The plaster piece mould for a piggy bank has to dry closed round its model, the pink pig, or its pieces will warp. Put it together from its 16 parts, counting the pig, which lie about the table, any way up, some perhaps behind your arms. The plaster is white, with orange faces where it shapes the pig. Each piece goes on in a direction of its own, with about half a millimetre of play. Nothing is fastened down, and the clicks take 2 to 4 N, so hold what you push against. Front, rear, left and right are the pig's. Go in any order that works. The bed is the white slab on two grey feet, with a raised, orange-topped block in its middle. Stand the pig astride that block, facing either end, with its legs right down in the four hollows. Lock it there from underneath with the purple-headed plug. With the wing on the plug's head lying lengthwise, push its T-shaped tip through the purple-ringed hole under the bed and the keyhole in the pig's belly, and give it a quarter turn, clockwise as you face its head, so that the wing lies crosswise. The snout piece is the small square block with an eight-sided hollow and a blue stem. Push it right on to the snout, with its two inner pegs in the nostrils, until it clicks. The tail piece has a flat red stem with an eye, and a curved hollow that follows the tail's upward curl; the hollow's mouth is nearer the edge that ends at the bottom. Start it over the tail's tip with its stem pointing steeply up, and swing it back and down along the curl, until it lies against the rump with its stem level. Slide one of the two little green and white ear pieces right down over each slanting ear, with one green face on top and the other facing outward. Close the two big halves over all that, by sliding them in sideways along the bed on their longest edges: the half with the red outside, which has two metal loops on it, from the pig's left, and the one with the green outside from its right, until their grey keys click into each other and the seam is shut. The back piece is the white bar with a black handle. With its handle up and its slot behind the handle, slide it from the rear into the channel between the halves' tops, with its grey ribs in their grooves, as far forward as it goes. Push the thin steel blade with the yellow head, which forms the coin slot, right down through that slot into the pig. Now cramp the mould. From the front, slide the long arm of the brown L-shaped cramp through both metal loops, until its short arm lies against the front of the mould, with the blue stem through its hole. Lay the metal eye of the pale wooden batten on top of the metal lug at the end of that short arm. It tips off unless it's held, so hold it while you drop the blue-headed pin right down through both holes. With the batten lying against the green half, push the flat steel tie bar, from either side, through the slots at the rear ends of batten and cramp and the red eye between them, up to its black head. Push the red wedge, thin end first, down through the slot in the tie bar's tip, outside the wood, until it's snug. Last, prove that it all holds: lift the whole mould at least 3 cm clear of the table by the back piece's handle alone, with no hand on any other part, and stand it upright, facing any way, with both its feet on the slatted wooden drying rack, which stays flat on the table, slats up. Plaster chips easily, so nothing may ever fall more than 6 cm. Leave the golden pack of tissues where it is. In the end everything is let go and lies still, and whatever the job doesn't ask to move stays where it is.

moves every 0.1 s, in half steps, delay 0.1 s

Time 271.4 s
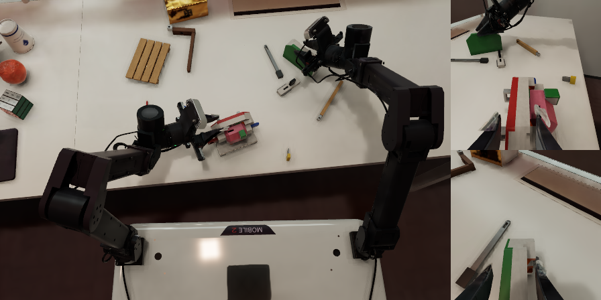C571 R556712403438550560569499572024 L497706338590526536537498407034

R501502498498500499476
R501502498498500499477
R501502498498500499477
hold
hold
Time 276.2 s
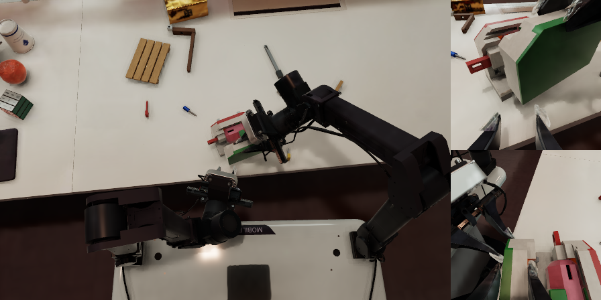C571 R510701319422555470465500594024 L501720310521532592597500478034

R488502504497496512490
R488504504498496511490
R488498504500496512490
R489498503498496511490
R489498503498496511490
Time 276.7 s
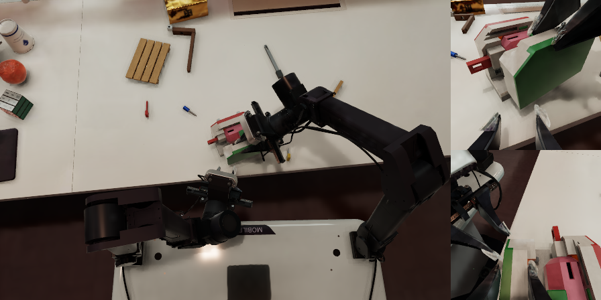C571 R509706321422555470464501593024 L501719310521532592597500478034

R489498503498496511490
R488496504499498513490
R489490503499498513490
R488486500497496512490
R490484496498496511490
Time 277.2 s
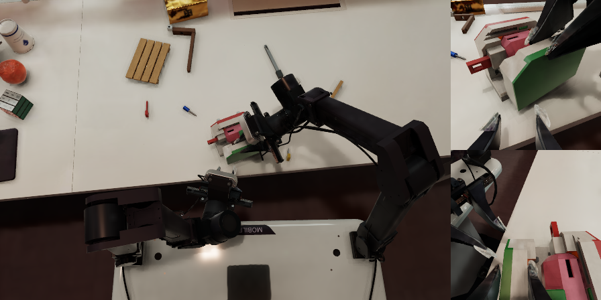C571 R509708322422555470464501593024 L501719310521532592597499478034

R490482496498496511490
R490482496498498511490
R490482496498498511490
R492484497499498509490
R495488497499498506490
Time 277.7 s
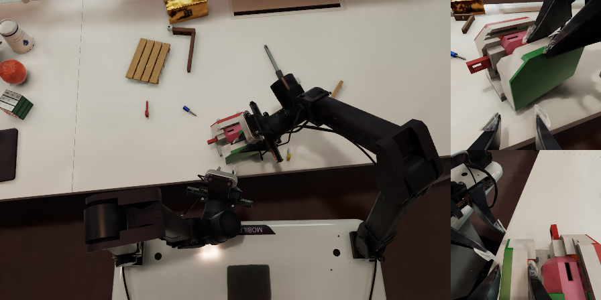C571 R508707322420552469463500593024 L501719310521532592597499478034

R497492498
R498496499
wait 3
R500498500502500501490
R500496500503500502490
R497502505
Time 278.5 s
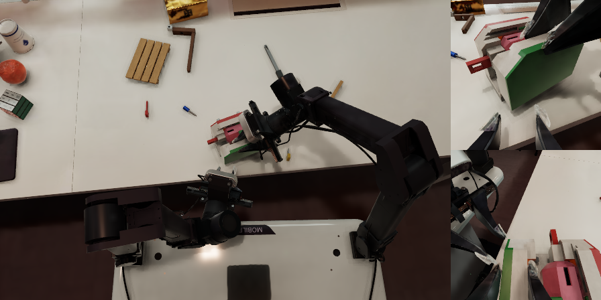C571 R507706322420551469463498593024 L501719310521532592597499478034

R496510510
R495512511
R495510516
R494506517
R497506517
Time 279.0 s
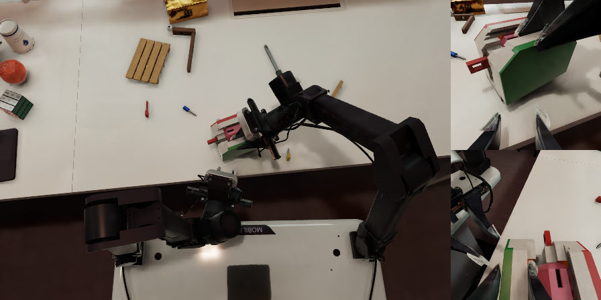C571 R506706325419550469463498593024 L501719310521532592597499478034

R499508509
R497508512
R495506516
R497506512
R499504509
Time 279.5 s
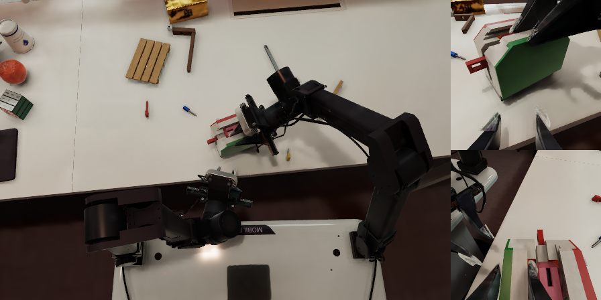C571 R505706327419550469463499593024 L501719310521532592597499478034

R500504507
R499504506
R499504506
R500506507
R500504504
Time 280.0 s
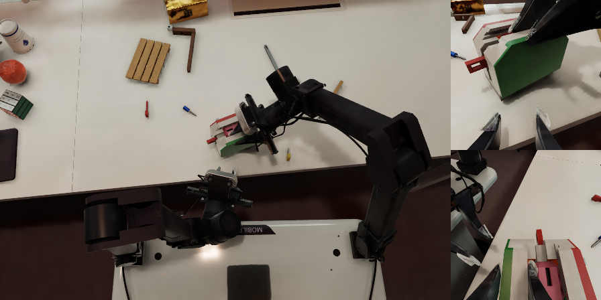C571 R505707327420550468463499593024 L501719310521532592597499478034

R500504504
hold
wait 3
R503500495503498499490
R506498490501494498490
R506498487501494498490
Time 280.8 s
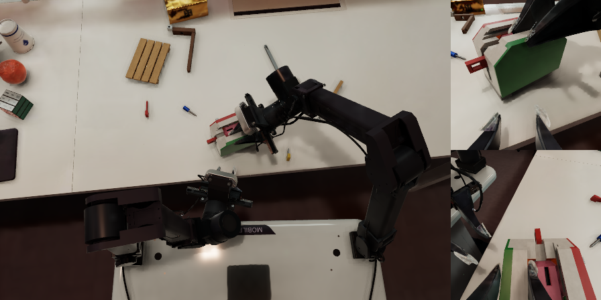C571 R505707327420550468462497592024 L501719310521532592597499478034

R503500492
R502504497
R502502497
R502502497
R502502497
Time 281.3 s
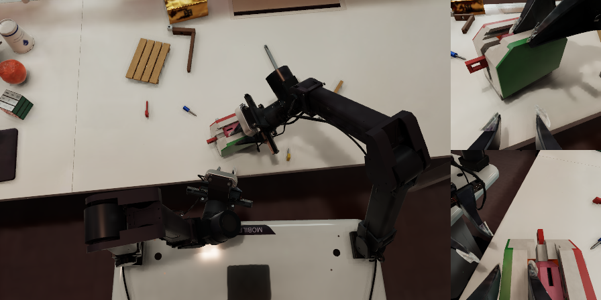C571 R505707327420551467460496592024 L501719310521532592597499478034

R502502497
R502502497
R502502497
R502502497
hold
hold
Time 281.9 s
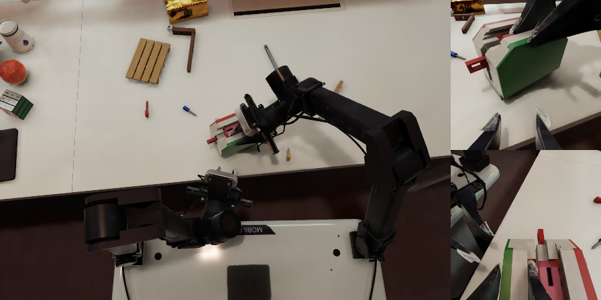C571 R506707327420551467460497592024 L501719310521532592597499478034

hold
R502502497498498499490
R499500502
R496500510
R494500513
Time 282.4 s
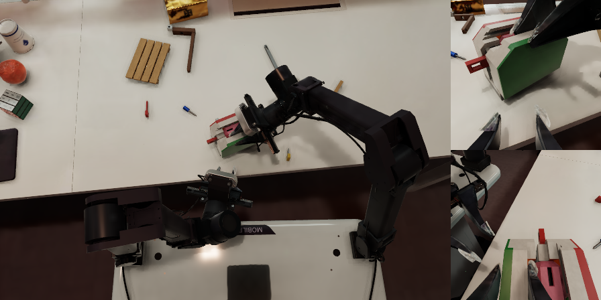C571 R505707327421551466460499591024 L501719310521532592597499478034

R496500510
R496500507
R497502505
R498502503
hold
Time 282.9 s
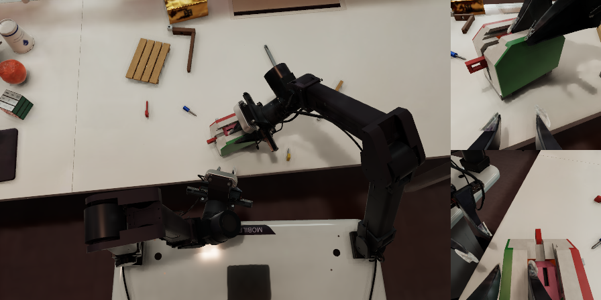C571 R505707328421551465460499591024 L501719310521532592597499478034

hold
hold
hold
hold
hold
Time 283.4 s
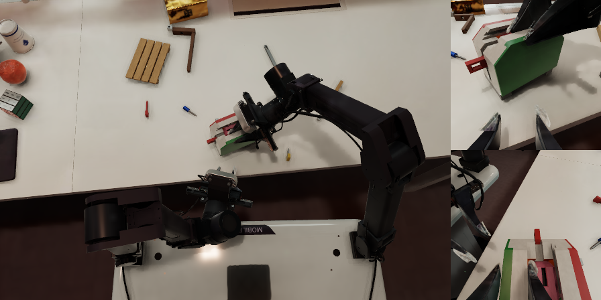C571 R505707328421551466459498591024 L501719310521532592597499478034

hold
R500500500500500500514
R500500500500500500512
R500500500500500500510
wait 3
R512496500
R522490502
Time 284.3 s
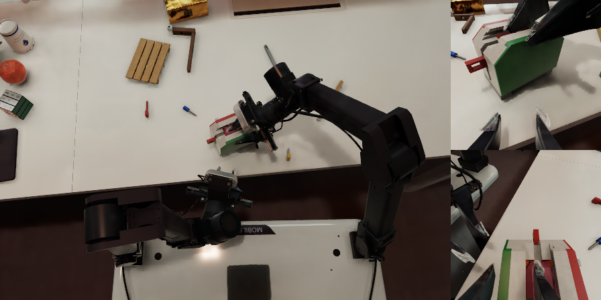C571 R506707328421551466459498591034 L501719310521532592597499478034

R518490504
R526480511
R536468518
R529474514
R515490502
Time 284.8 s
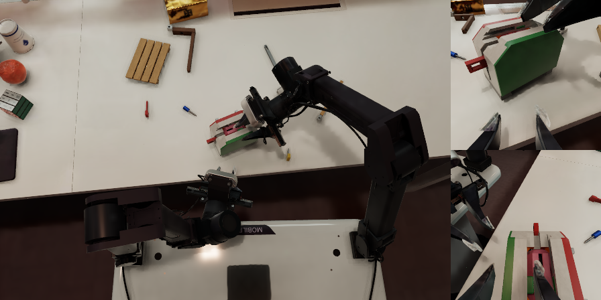C571 R512703332421551467460498592034 L501719310521532592597499478034

R501498494
R500498496
hold
hold
hold
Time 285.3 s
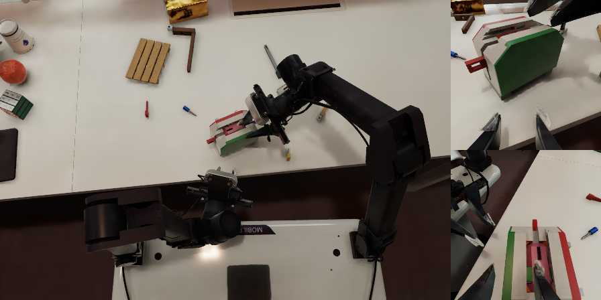C571 R512703331421551466459498591034 L501719310521532592597499478034

hold
R499500502500500488540
R501500503500500477540
R497498508506500464539
R500502512507502455520
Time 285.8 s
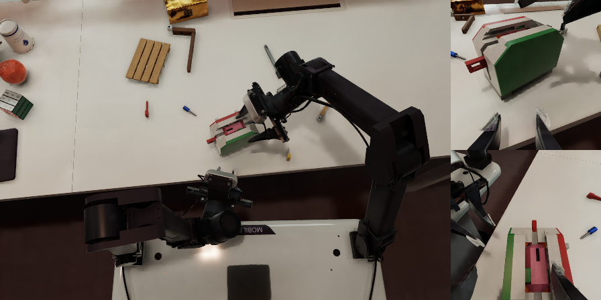C571 R511701332426559466458500591079 L501719310521532592597499478034

R500498512510502454508
R503498511510502457500
R507500511514502459500
R509504513517502458500
R509508515517502458500
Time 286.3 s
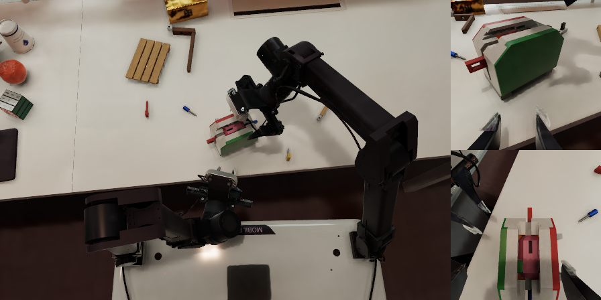C571 R510698335447581474458502591086 L501719310521532592597499478034

R509512515518502460500
R509516515519502462500
R504514517520502468500
R501520513515504476500
R502524508511504483500
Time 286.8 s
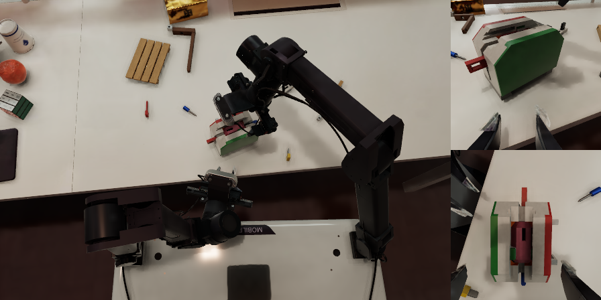C571 R510699337468594485458501591086 L501719310521532592597499478034

R502526508507502488500
R499526509506502490500
R499524509506502490500
R499524509506502490500
R500522507506502490500
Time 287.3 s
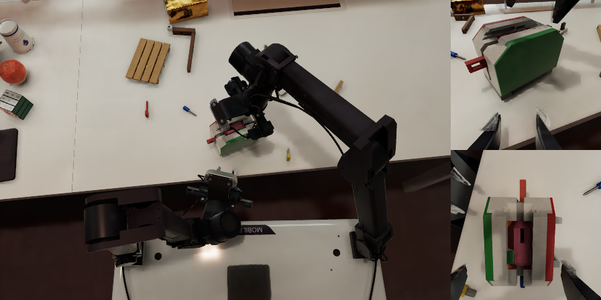C571 R510703337474596487458501591086 L501719310521532592597499478034

R500518507507502493500
R502510508505502496500
R502506508
R502504508
R502504508
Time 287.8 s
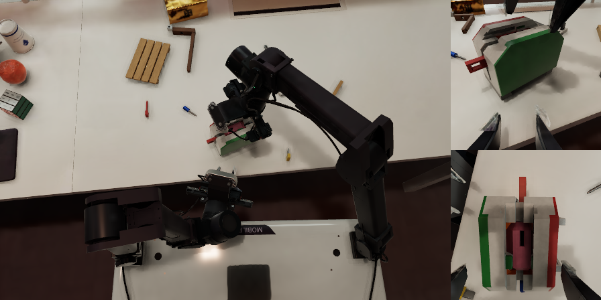C571 R509705337475596488458500591086 L501719310521532592597499478034

R502504508
R503504507
R502502504
hold
hold
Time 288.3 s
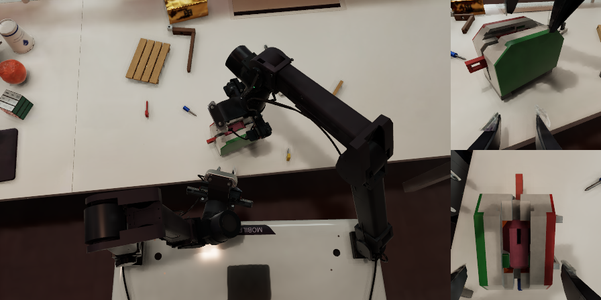C571 R510705338476597490459499591086 L501719310521532592597499478034

hold
R491526499
R484548499
R481552500
R487530501
R491522499
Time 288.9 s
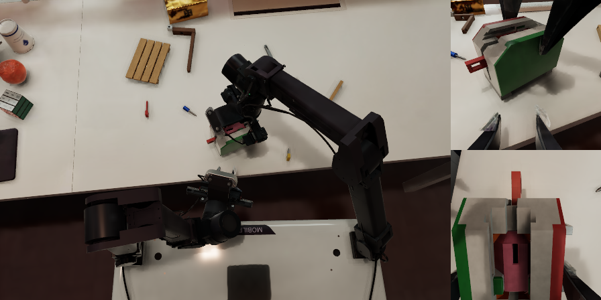C571 R508713337477597489459500591086 L501719310521532592597499478034

R493524496
R492524495
R492518497
R494516499
R495516497
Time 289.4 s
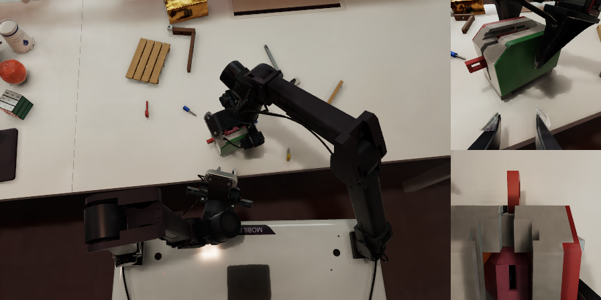C571 R507718337476597490459500591086 L501719310521532592597499478034

R495516497
R495516497
R497512498
R497508498
R499504497
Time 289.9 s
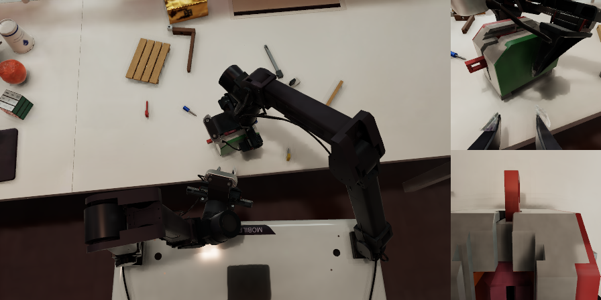C571 R506721336476597490459499591086 L501719310521532592597499478034

hold
hold
hold
R501502498499500497460
R501502498499500497460
R502500501499500497460
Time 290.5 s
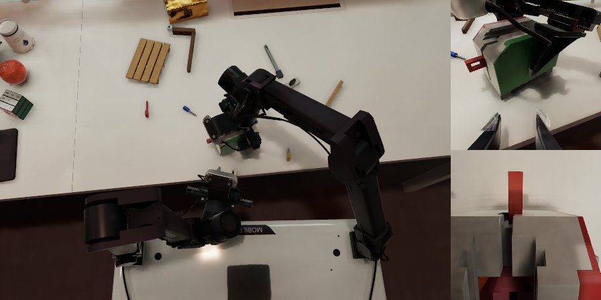C571 R505721336476597490459499591068 L501719310521532592597499478034

R501500498498500499460
R501500498498500499460
R501500498500500500460
hold
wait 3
R501500498500500500520
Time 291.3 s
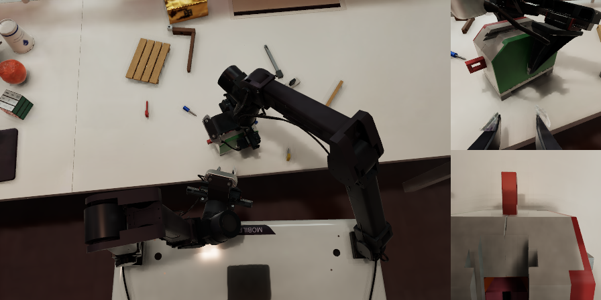C571 R505721336476597490459499591068 L501719310521532592597499478034

R501500498500500500520
R501500498500500500517
R500496507
R500496507
R499498506
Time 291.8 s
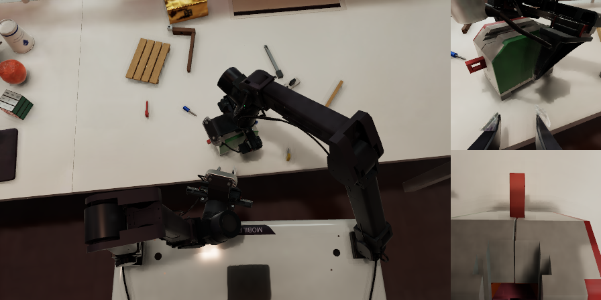C571 R506722335477597489458500591086 L501719310521532592597499478034

R500496504
R505482503500500500500
R511468502498500499500
R513446501
R514434504
R512428503501498503500
R514428504
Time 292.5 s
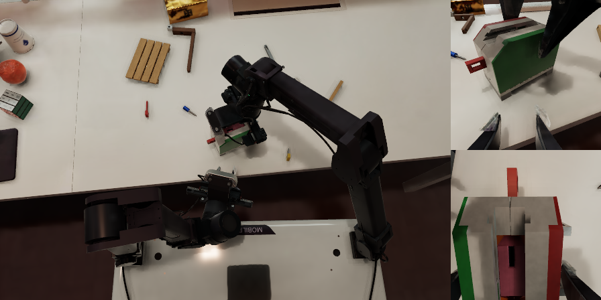C571 R509709338477597490460500592086 L501719310521532592597499478034

R508454498
R503482492
R499500490
R495500492
R495500492
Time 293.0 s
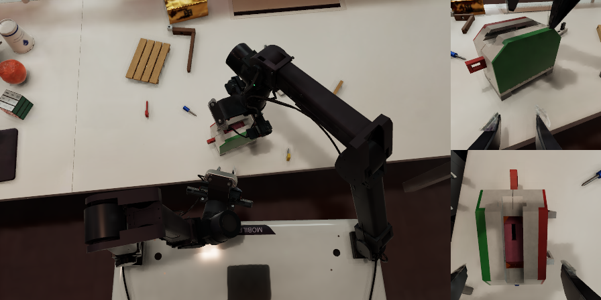C571 R510705339477597491460500592086 L501719310521532592597499478034

R495500492
R496500495
R498500496
hold
hold
hold
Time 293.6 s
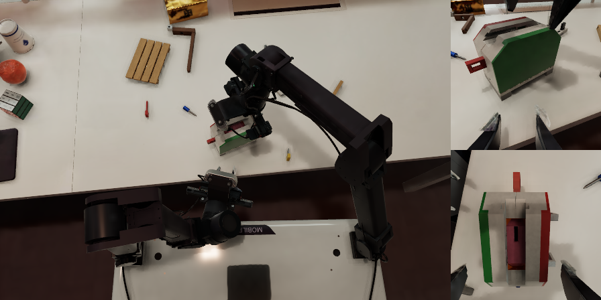C571 R510704338477597490459500591086 L501719310521532592597499478034

hold
R511496512496504507500 L500500500500500500489
R523490524490508513500 L500502500500500500489
R537484539489514517500 L514500504496504507493
R550480552491518518500 L529496506490510515500
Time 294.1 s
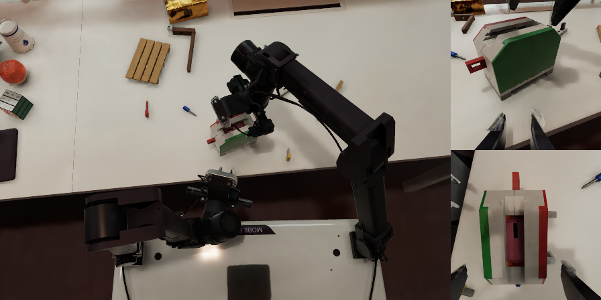C571 R515703343468594486465502594086 L503719310522534591597501476024

R546482547494516517500 L533498507488514519500
R543482541497514517500 L538488514489514514500
R540480537497514517500 L547474522489514510500
R545480542497516520500 L557460529490516505500
R532484532499510513500 L540474518492514505500
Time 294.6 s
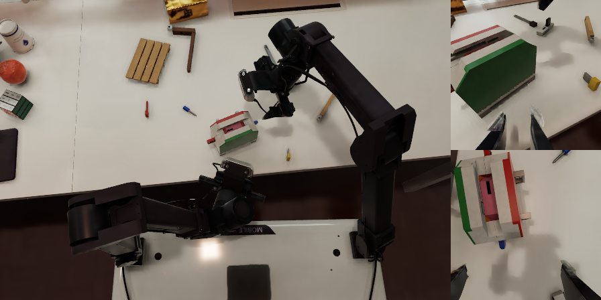C571 R526700353455589487479503598086 L513713315529542586594504467024

R534486533500510514500 L542484524491514506500
R538488533501512517500 L549486535489516507500
R550490541500516519500 L560482544490518505500
R536490532501512513500 L538492526492514505500
R535492527503510514500 L537498528492516505500
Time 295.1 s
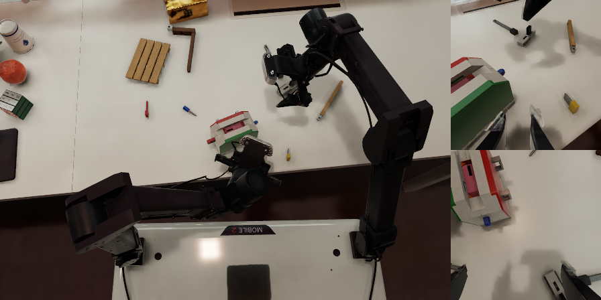C571 R536699360446584492489502599086 L523709323535548580591504458024

R538494526503512518500 L547496541492518505500
R553494536503516521500 L556490554492522505500
R540494530504512512500 L536494532495516504500
R538496522504510512500 L532498532495516504500
R544500520502512515500 L538500545493520503500
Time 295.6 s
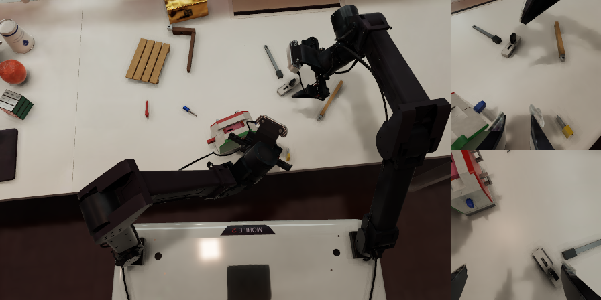C571 R545699365437578497497501600086 L532708332543553573585504447024

R561500526504516517500 L545494561494522501500
R572500528505518515500 L541492563496524500500
R566500522505516515500 L539492562498526499500
R561498519506516518500 L538492564498526499500
R538496514504510512500 L523494538498518499500
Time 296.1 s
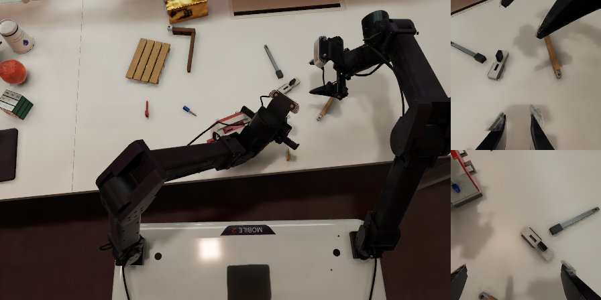C571 R562701370429570508512501599086 L541707348554555563575501434024

R514494508506504506500 L517496541502516497500
R493492503 L520496555503520495500
R494494501 L521494572504522493500
R499492502 L513490551504516493500
R499494502 L506510539502514497500
